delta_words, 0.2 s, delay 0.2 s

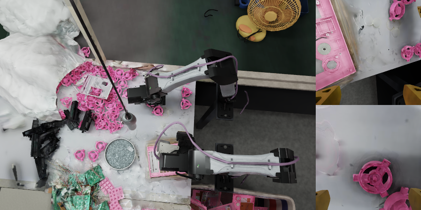R -36 1031 319, -11 98 18, 99 11 2, 79. L 86 930 103, -13 87 47, 13 -46 88, 62. Camera 1088, 0 96 27, 100 0 0

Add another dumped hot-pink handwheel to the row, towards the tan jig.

R left 8 down 5 away 2 cw 2 tipleft 1 open 1 L right 0 open 1
